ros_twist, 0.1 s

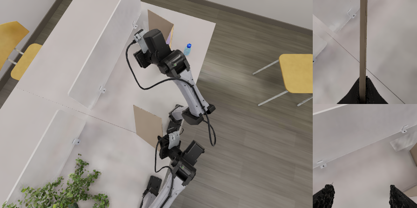R 264 -373 416, 69 -36 -63, -47 -88 0, 59. L 57 -63 259, 75 -40 -53, -65 -63 -43, 5. Camera 47 9 1059, 10 -27 -96, -94 -35 0

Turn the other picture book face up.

right_twist: {linear: {x: 0.000, y: 0.000, z: 0.000}, angular: {x: 0.00, y: 0.00, z: 0.00}}
right_gripper: {position: 0.058}
left_twist: {linear: {x: 0.052, y: -0.008, z: 0.015}, angular: {x: -0.52, y: 0.28, z: 0.40}}
left_gripper: {position: 0.000}
